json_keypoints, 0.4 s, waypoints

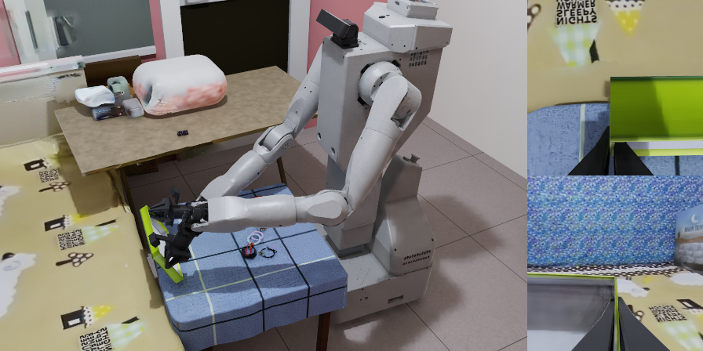R 826 -69 128, 96 1 27, 1 -100 -2, 4. L 811 212 106, 53 -2 -85, -2 -100 0, 3. Camera 948 1490 1322, -29 -77 -56, -94 35 0
{"right": {"points": [710.1, -70.1, 96.1, 825.5, -57.3, 128.7, 825.8, -81.1, 128.3]}, "left": {"points": [748.4, 213.6, 208.3, 811.2, 200.2, 106.2, 811.8, 223.5, 106.2]}}

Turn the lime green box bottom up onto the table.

{"right": {"points": [710.1, -70.5, 96.0, 825.6, -50.6, 128.6, 825.9, -90.0, 127.8]}, "left": {"points": [749.0, 213.5, 210.2, 812.6, 201.1, 108.7, 813.0, 221.6, 108.5]}}
